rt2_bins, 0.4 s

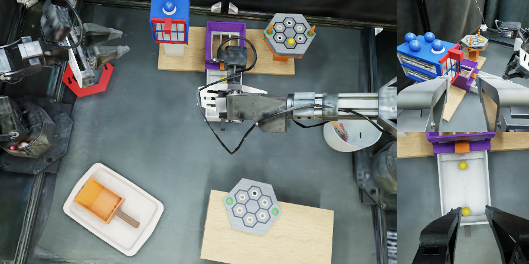R 121 -30 101, 48 1 -88, 2 -100 1, 28. L 151 214 270, 49 -83 -27, -86 -51 0, 29. Camera -225 24 916, 29 2 -96, 10 -99 1

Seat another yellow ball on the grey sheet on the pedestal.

0 126 130 118 128 127 127 149 128 128 128 128 128 128 138
